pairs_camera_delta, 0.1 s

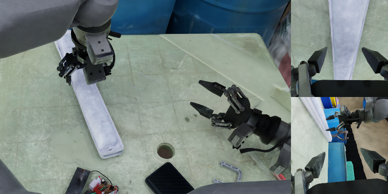R 122 -7 776, -87 -45 20, 14 -61 -78, 79. L -160 -44 853, -20 47 86, -90 25 -35, 76. Camera 700, 14 -61 -78

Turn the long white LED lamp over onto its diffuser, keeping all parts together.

R: position x=+0 y=+0 z=+0 grip=-1 | L: position x=-3 y=+12 z=+13 rotation rx=-0.4 ry=+0.0 rz=-0.3 grip=-3
